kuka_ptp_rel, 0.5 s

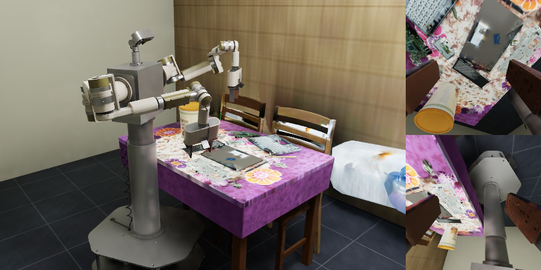R joints 7 43 -98 -60 -85 -85, 428 -247 253, -22 39 -89, -71 -69 -13, 84. L joints -24 36 -109 -110 104 -56, 416 372 345, 0 0 -100, -2 -100 0, 84. Camera 932 -1621 863, -32 89 -34, 94 34 0

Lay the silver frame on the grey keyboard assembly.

R: PTP_REL {A1 -11.66, A2 3.75, A3 5.88, A4 9.37, A5 14.01, A6 28.34}
